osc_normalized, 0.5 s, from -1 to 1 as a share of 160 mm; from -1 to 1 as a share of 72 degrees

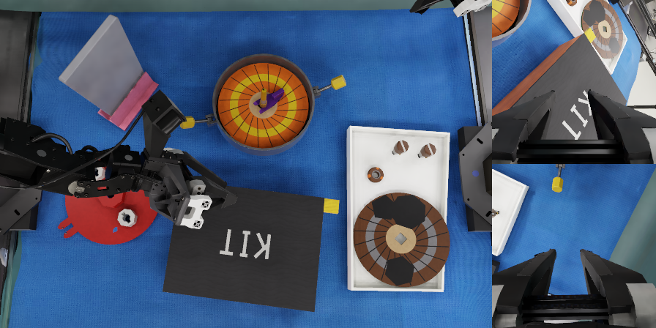R 217 -224 244, -11 27 -96, 91 41 0, 25. L -42 37 151, -2 -82 -57, -62 -44 65, 33. Camera -141 -7 792, 21 2 -98, 1 -100 -2

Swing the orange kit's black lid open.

[0.000, 0.000, 0.000, 0.000, 0.000, 0.000, 0.23, -0.013, 0.702, -0.070, -0.132, 0.235, 0.195, 0.04]
